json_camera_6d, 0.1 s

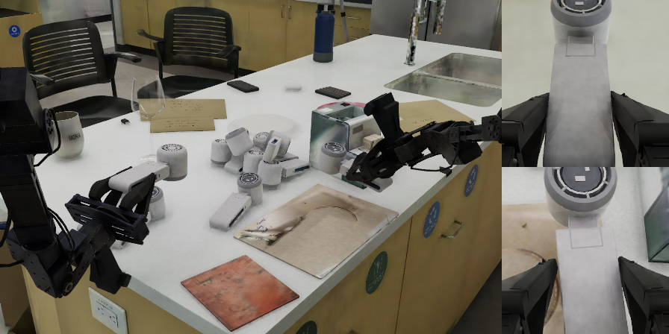R 225 9 1135, -49 24 84, 74 -40 55, 47. L -186 17 900, 47 -66 59, -87 -21 45, 44. Camera 577, 0 -91 -42
{"right": {"position": [0.225, 0.009, 1.135], "rotation": [-0.464, -0.886, -0.019, 0.736, -0.397, 0.549], "gripper": 0.047}, "left": {"position": [-0.186, 0.017, 0.900], "rotation": [0.172, 0.720, 0.672, -0.868, -0.212, 0.449], "gripper": 0.044}}

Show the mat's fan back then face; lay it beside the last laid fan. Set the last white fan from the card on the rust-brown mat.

{"right": {"position": [0.225, 0.008, 1.135], "rotation": [-0.461, -0.887, -0.018, 0.740, -0.395, 0.544], "gripper": 0.004}, "left": {"position": [-0.187, 0.017, 0.900], "rotation": [0.172, 0.719, 0.673, -0.868, -0.212, 0.449], "gripper": 0.000}}
